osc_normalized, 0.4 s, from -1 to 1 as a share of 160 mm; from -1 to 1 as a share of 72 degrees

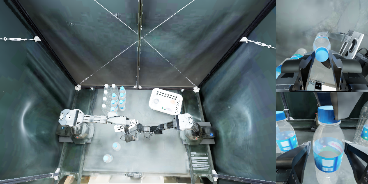R -9 98 122, -2 100 -1, 100 2 1, 62. L -3 84 194, 0 1 -100, 34 -94 -1, 28. Camera -230 13 1252, 45 -1 -90, 1 -100 2

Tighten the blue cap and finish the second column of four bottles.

[0.032, -0.130, -0.022, 0.000, 0.004, -0.036, -1.00, 0.039, 0.166, 0.005, -0.004, 0.000, 0.057, 0.51]
